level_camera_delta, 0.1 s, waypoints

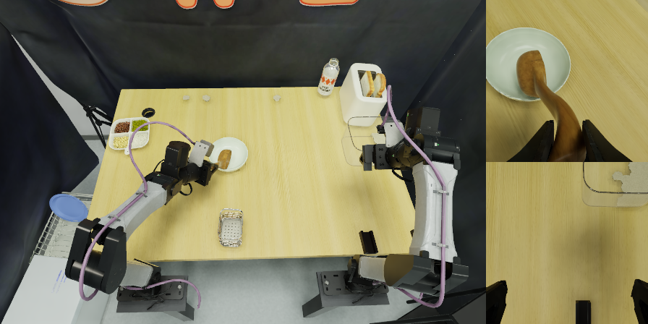R 389 698 451, -3 87 48, 100 1 4, 90. L -97 833 506, 56 60 57, 81 -24 -53, 19. Camera 1002, 0 85 53, 100 -1 0

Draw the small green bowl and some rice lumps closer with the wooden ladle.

L474514401503515496481
